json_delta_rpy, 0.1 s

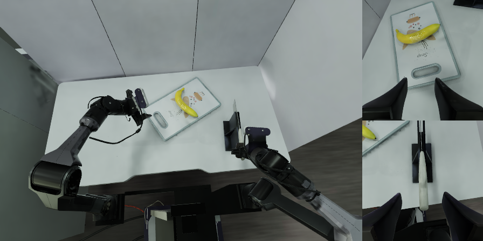R 160 -269 200, 45 -5 -89, -10 -99 1, 60. L 360 118 175, 34 -51 -80, -93 -30 -20, 42. Camera -12 -14 895, 40 -2 -92, -7 -100 -1

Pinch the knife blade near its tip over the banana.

{"done": true}
